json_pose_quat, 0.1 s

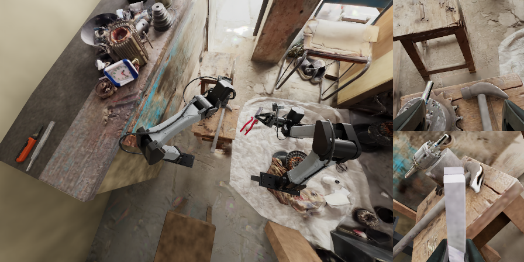R 365 -133 68, 16 98 -12, 71 -20 -67, 14. L 367 116 242, 76 -8 -64, -18 -98 -9, 56. Camera -15 85 804, 26 18 -95, 24 -96 -12
{"right": {"position": [0.365, -0.133, 0.068], "rotation": [0.583, -0.709, -0.242, -0.314], "gripper": 0.014}, "left": {"position": [0.367, 0.116, 0.242], "rotation": [0.002, -0.900, 0.100, -0.424], "gripper": 0.056}}

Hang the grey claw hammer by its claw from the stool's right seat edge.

{"right": {"position": [0.378, -0.112, -0.005], "rotation": [0.531, -0.645, -0.369, -0.407], "gripper": 0.000}, "left": {"position": [0.348, 0.138, 0.192], "rotation": [0.009, -0.963, 0.049, -0.265], "gripper": 0.055}}
